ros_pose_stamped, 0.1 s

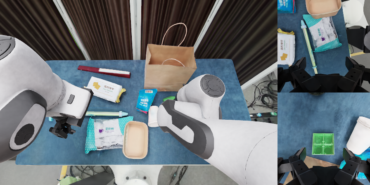R 518 -99 97, 17 10 -98, -53 85 0, 79. L 326 250 295, -3 0 -100, -100 1 3, 85. Camera 248 25 776, 39 8 -92, 20 -98 0
right_pose: {position: {x: 0.5184, y: -0.0991, z: 0.0971}, orientation: {x: -0.273, y: 0.957, z: 0.026, w: 0.096}}
right_gripper: {position: 0.0790}
left_pose: {position: {x: 0.3259, y: 0.2501, z: 0.2953}, orientation: {x: 0.702, y: -0.712, z: -0.010, w: 0.009}}
left_gripper: {position: 0.0849}

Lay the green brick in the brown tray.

right_pose: {position: {x: 0.5313, y: -0.0946, z: 0.0589}, orientation: {x: -0.272, y: 0.957, z: 0.028, w: 0.100}}
right_gripper: {position: 0.0793}
